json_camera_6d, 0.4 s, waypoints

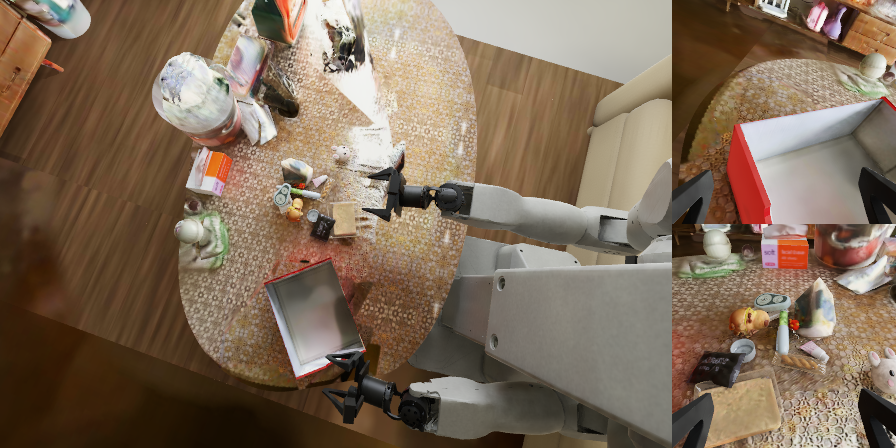R 91 -84 859, -91 -11 40, 18 -97 15, 89. L -17 371 772, -91 -15 38, 11 -98 -14, 89. Camera 980, 0 -16 -99
{"right": {"position": [0.091, -0.084, 0.859], "rotation": [-0.374, -0.210, -0.903, 0.184, -0.972, 0.149], "gripper": 0.089}, "left": {"position": [-0.017, 0.371, 0.772], "rotation": [-0.391, 0.084, -0.917, 0.110, -0.984, -0.137], "gripper": 0.089}}

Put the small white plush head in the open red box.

{"right": {"position": [0.083, -0.121, 0.878], "rotation": [-0.462, -0.167, -0.871, 0.088, -0.986, 0.142], "gripper": 0.089}, "left": {"position": [-0.017, 0.371, 0.772], "rotation": [-0.391, 0.084, -0.917, 0.110, -0.984, -0.137], "gripper": 0.089}}
